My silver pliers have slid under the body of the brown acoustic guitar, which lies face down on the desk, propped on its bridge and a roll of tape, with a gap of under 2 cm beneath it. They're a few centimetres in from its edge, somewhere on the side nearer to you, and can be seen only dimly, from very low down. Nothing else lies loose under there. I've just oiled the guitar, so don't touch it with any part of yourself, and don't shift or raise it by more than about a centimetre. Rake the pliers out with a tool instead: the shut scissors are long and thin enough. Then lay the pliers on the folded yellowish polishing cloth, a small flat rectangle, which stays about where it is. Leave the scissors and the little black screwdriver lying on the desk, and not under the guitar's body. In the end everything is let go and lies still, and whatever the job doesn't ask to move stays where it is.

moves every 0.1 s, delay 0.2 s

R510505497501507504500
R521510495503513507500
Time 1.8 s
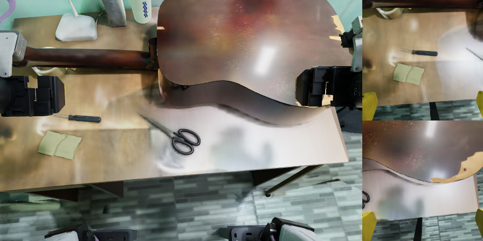C568 R571604309501587550600499499094 L432605305498589545600501503094

R528516493505518511500
R527514494508519513500
R524514497510519514500
R523515500510518514500
R522519501510517515500
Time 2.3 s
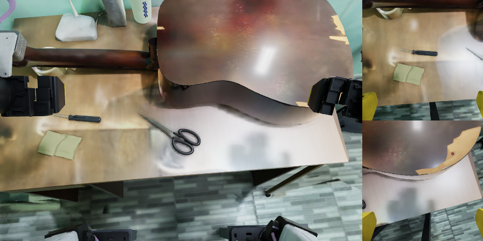C568 R582612303503587548597510476094 L432605305498589545600501503094

R521521502510517515500
R519524502510517516500
R517525502510516517500
R515527501509515517500
R514528501509515517500
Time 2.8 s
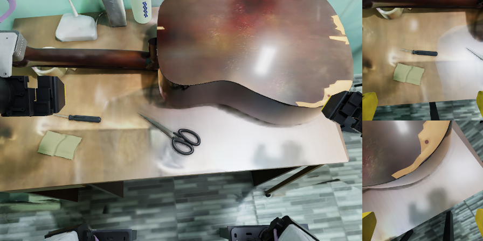C568 R591626299499586551583530452094 L432605305498589545600501503094

R508517504508509512500
R506519504508509513500
R505524504507509515500
R503521503506508513500
R502525501505508515500
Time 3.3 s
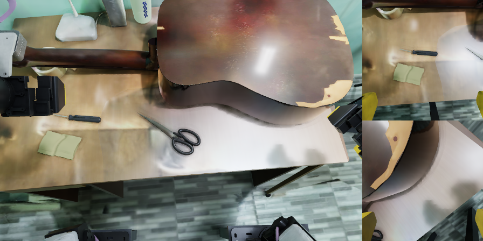C568 R595639297493583556566546441094 L432605305498589545600501503094

R501526501506509516500
R499521501505507513500
R496525499504508515500
R494525500505508516500
R494520501505506514500
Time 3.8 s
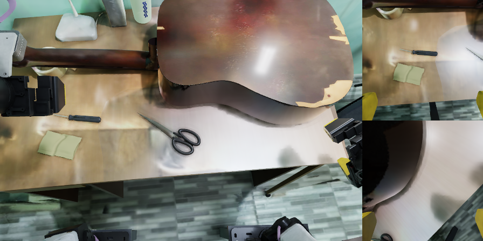C568 R596651294485580558549557434094 L432605305498589545600501503094

R492524499504507516500
R489524499505507517500
R483530496504508521500
R479532495503509524500
R485517499504506517500
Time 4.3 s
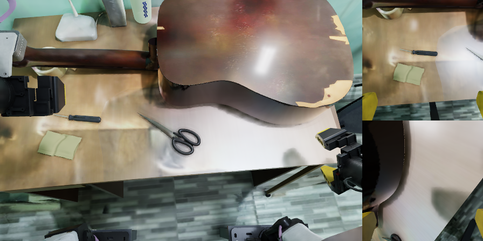C568 R591664291474576560528565430094 L432605305498589545600501503094

R485513500504506515500
R485510501505505514500
R482513499503505515500
R486508499503504512500
R489504501503504510500
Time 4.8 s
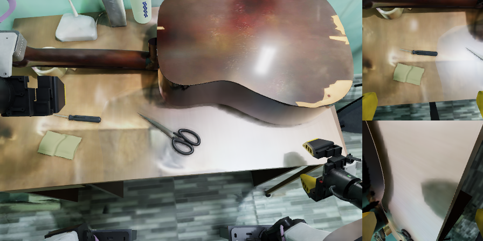C568 R584673288464569562509569428094 L432605305498589545600501503094

R489502501503504510500
R487503500502503511500
R487503499502503510500
R489502499502503509500
R489502499502503509500
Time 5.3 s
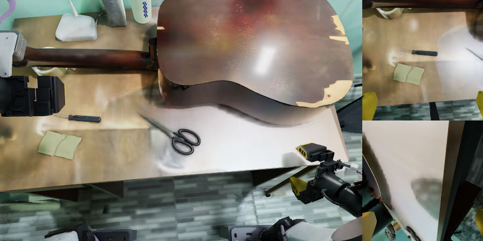C568 R581676288460566564500570428094 L432605305498589545600501503094

R490502500502502509500
R490501500502502509500
R492499500502502507500
R494498501502502505500
R495497501502501504500
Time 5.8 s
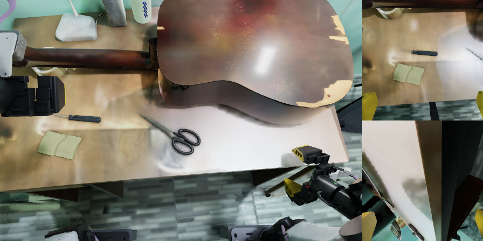C568 R578678287457563565494569428094 L432605305498589545600501503094

R496496501502501504500
R495496501502501504500
R495496501502501504500
R495497501502501504500
R497497500501500503500
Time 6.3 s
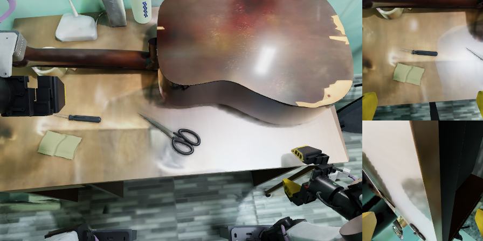C568 R578678287457562566493570429094 L432605305498589545600501503094

R498498500
hold
hold
hold
hold
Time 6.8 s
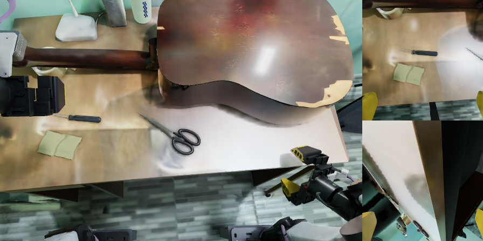C568 R577677287456560566490570430094 L432605305498589545600501503094

hold
hold
R487483501505495494500
R471467502510489490500
R458454502514485487500
R451452500515484489500
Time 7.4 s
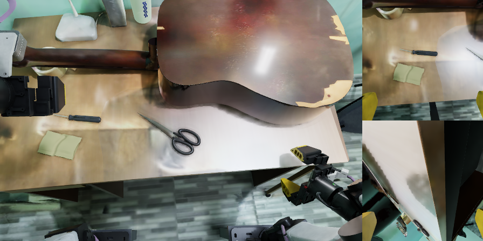C568 R575673288457560567497573432094 L432605305498589545600501503094

R452464499513484492500
R455475498511485493500
R461486500510486493500
R467490502511486492500
R472494506512487490500
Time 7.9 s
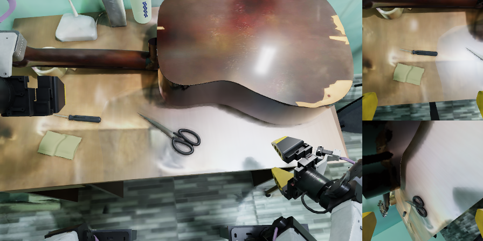C568 R557658289451555568527584452094 L432605305498589545600501503094

R476495509514487488500
R480498511515488487500
R483499513517489485500
R485500515518489484500
R485500516519489483500
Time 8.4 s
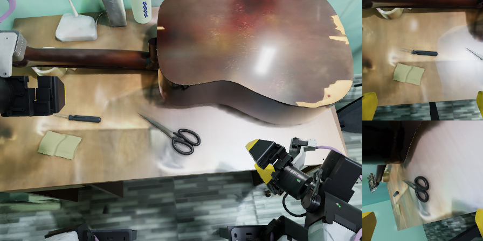C568 R544656289441551563547585475094 L432605305498589545600501503094

R487500518520489483500
R487500519522489483500
R487500520523489483500
R486501520524488483500
R486500521525488483500
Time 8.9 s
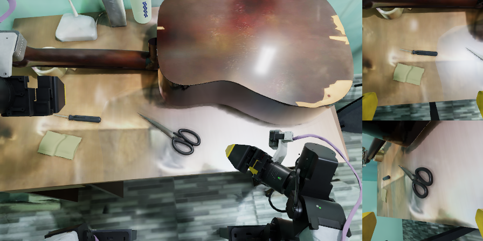C568 R535658291435550557562578502094 L432605305498589545600501503094

R485499522526487483500
R485498522527487483500
R484497522528487484500
R484497521528486484500
R483496521528486485500
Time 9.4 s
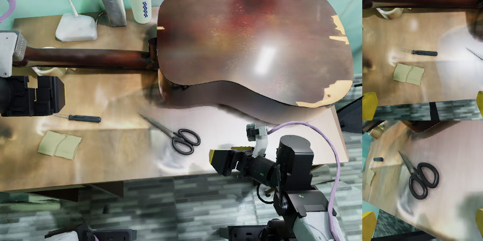C568 R527661294431551551571564531094 L432605305498589545600501503094

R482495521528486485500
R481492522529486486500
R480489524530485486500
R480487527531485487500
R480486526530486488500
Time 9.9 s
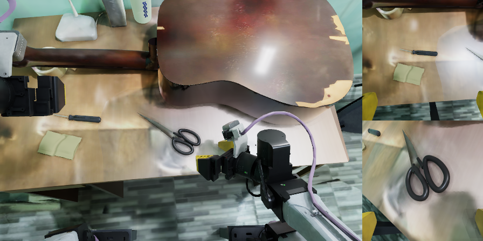C568 R519667296429555544569544558094 L432605305498589545600501503094

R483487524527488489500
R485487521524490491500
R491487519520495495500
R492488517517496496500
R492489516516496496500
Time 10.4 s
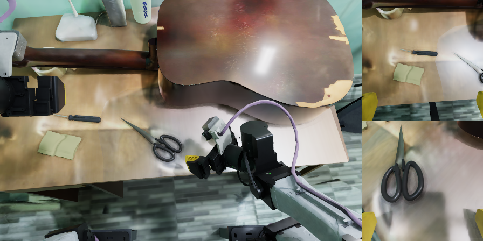C568 R512668300428556541560521577094 L432605305498589545600501503094

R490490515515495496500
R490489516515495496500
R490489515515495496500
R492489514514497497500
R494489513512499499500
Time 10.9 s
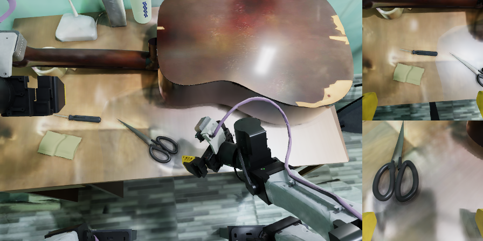C568 R510668301428557540554511583094 L432605305498589545600501503094

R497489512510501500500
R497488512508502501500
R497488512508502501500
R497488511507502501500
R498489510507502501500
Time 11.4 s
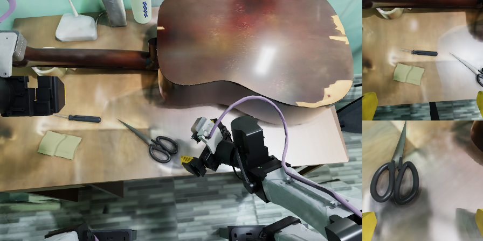C568 R509668302428557540552506585094 L432605305498589545600501503094

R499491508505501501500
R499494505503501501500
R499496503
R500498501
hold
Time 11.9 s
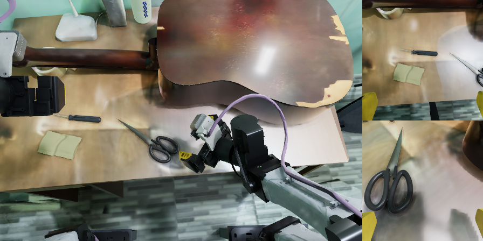C568 R508666305428554545554502584094 L432605305498589545600501503094

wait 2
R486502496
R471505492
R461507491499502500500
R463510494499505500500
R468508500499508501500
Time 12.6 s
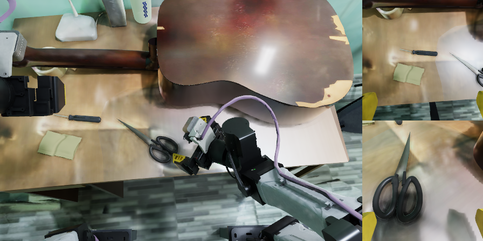C568 R500667301427554541549501587094 L432605305498589545600501503094

R476505504500508501500
R485508507500508502500
R491511507500507502500
R497512505500505501500
R499512503500504501500
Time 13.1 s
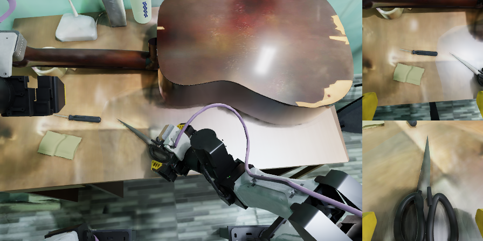C568 R489670300428554544552500585094 L432605305498589545600501503094

R501511503500503501500
R502514501
R503516499
R504514498
R504515497
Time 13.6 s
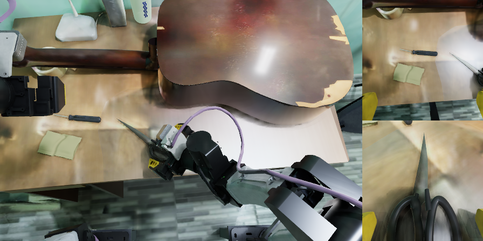C568 R488673301428553546554500584094 L432605305498589545600501503094

R505516496
R505517496
R505515496498501499489
R505511496498501499489
R505509496498501499494
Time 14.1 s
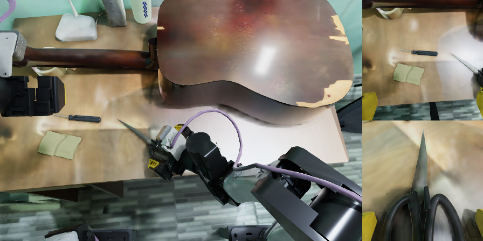C568 R488675301428552546554500584090 L432605305498589545600501503094

R505509496497501499500
R506510495497501498500
R506511495497501498500
R505510496497501498466
R503507498498501499466
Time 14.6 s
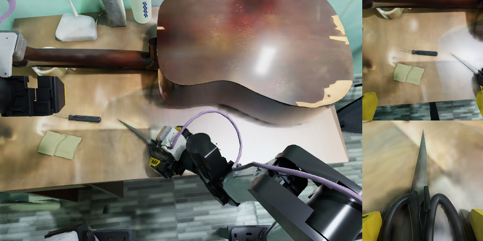C568 R488676301428552546554500584084 L432605305498589545600501503094

R502503499499501500482
R502503499499500499483
R501503499499500499483
R501503499499500499483
R501503499
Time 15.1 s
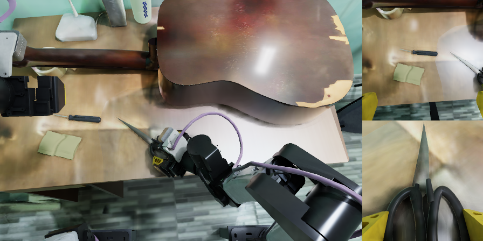C568 R489677301429553546555501584067 L432605305498589545600501503094

R501503499
R501503499
R501502499
R501502499
R501502499
R501503499
R501502499
R501502499
R501502499
R501502499
R501502499
R501502499
R501502499
R501502499
R501502499
R501502499
R501502499
R501502499
R501502499
R501502499
R501502499
R501502499
R501502499
R509497495499508499490
R517492491499516499490
R525492487499523500490
R529493490501527501490
R529493494503530502490
R531492496503532502490
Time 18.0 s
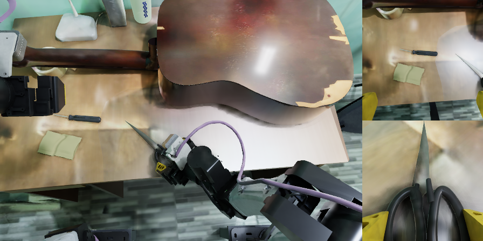C568 R494677294438557554566501575067 L432605305498589545600501503094

R533492495503533502490
R534493496504534502490
R533493497504535502490
R533493498504536502490
R533493501503536502490
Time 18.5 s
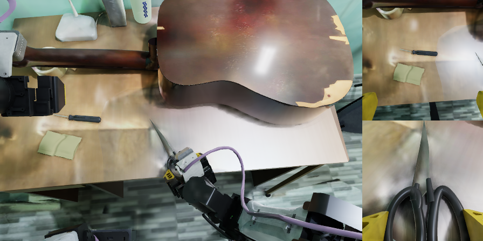C568 R503677288460557571587499550067 L432605305498589545600501503094

R532493503503535502490
R530493507503533502490
R528493509504530502490
R519493522504522502490
R511493533503514503490
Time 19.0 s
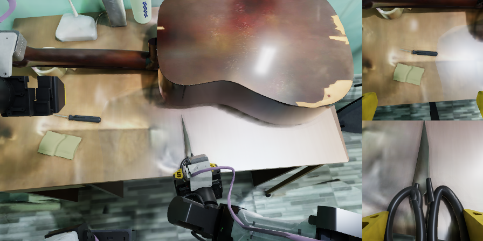C568 R514677286491558581599496514067 L432605305498589545600501503094

R503493544502508504490
R494493547502502504490
R485493537502496504490
R481493537501493504490
R481493541501493503490
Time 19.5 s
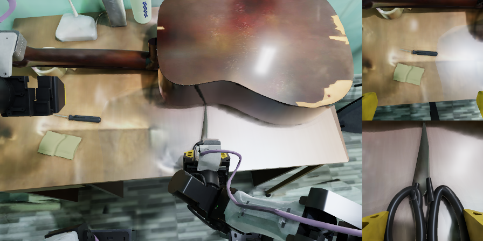C568 R520677300506557582600496496067 L432605305498589545600501503094

R482493537501493503490
R483493539501493503490
R485494541502493503490
R485493537502494503490
R485494534503494502490
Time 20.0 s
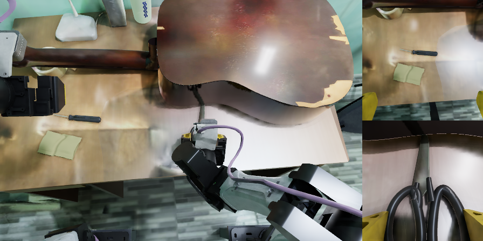C568 R518677313504559581600497497067 L432605305498589545600501503094

R484494530503494502490
R476494525503497502490
R469494518503498501490
R462494510503500501490
R457494505503501501490
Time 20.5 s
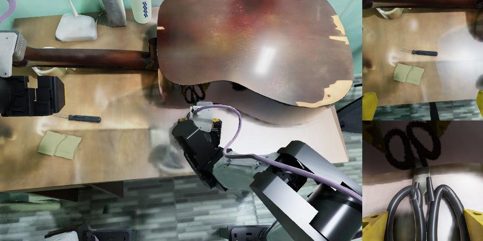C568 R514677323503559580600498498067 L432605305498589545600501503094

R457495504503502502490
R459495505503502503490
R461495504502500503490
R462495503502498503490
R464495502502495503490
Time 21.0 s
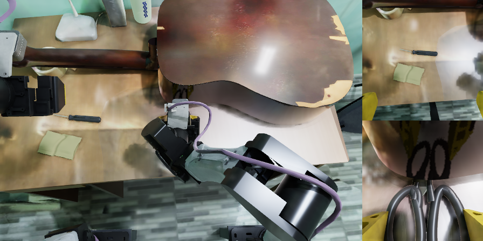C568 R498677324504559581600496498067 L432605305498589545600501503094

R464496502502493504490
R465495502502490504490
R464495502502487504490
R465496502502484504490
R464495503502481504490
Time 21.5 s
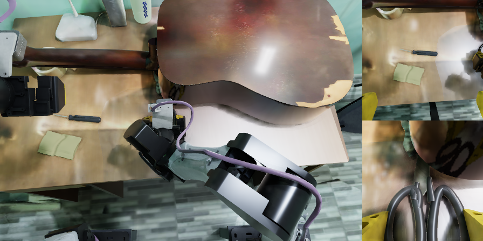C568 R490677323500560580600495504067 L432605305498589545600501503094

R464495503502478504490
R465495502502476504490
R468495502502474505490
R472496501502474504490
R477495501502479504490
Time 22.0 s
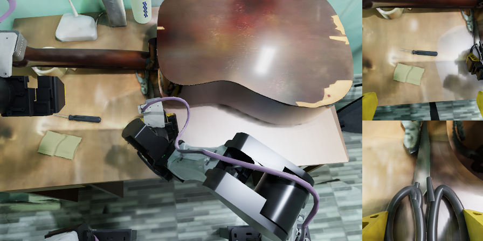C568 R482677323484561578597496523067 L432605305498589545600501503094

R479495498502477503490
R480495496502474503490
R482495494502470503490
R483495492501467502490
R484495488501465502490
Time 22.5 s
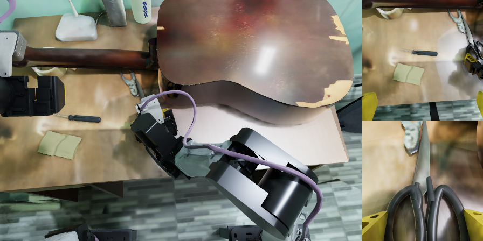C568 R479677325467560573591498543067 L432605305498589545600501503094

R485495484501464502490
R486495484502471502490
R486495486502479502490
R487495488503486502490
R489495491503490502490
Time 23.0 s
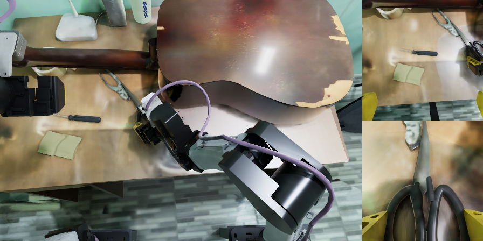C568 R478677324447561559575501566067 L432605305498589545600501503094

R491495493502492502490
R492495494502493502490
R492495494502493502490
R494495496502495502490
R495495497502496502490
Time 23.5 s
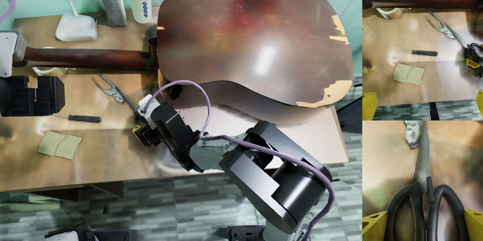C568 R476677322444561556571500570067 L432605305498589545600501503094

R496495499
R497495500
R498495501
R498495502
R498495502
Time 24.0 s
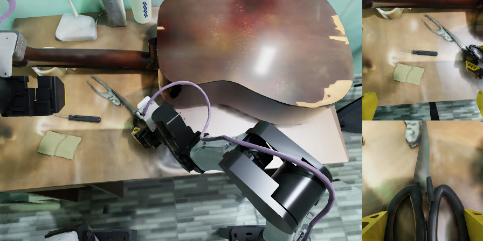C568 R475677321441560554568500573067 L432605305498589545600501503094

R498496502
R499496503
R499496503
R499496503
R500496503
R499496503
R500496503
R499496503
R499496503
R500496503
R500496503
R511496496501504501490 L505512508500494500495
R522496489502506500490 L510524515499488500495
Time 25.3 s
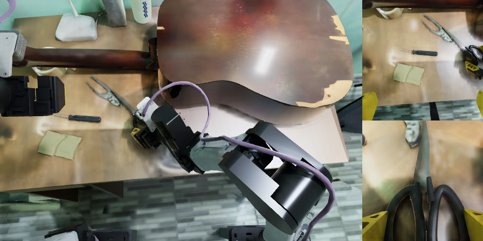C568 R475677321441560554568501573067 L432605305498589545600501503094

R521496489502506500490 L509523515500488500500
R523497487502505501490 L507522519501484500495
R525497485503505502490 L505523523503481501495
R522497487503504501490 L504521520502484501500
R524497485503505501490 L506526522501482500494
